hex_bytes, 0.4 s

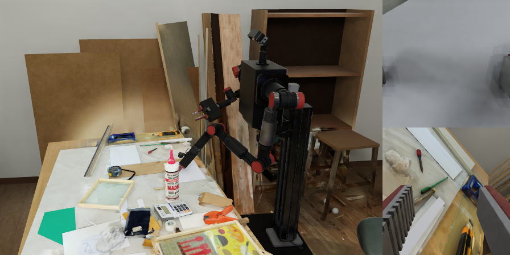R 26 684 2082, -86 24 -45, -48 -66 57, 38. L -61 826 1636, -55 81 20, 32 -1 95, 70. Camera 849, 0 34 94, 100 0 0

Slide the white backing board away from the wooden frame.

8008008008008008007427DC7FB821800800800000
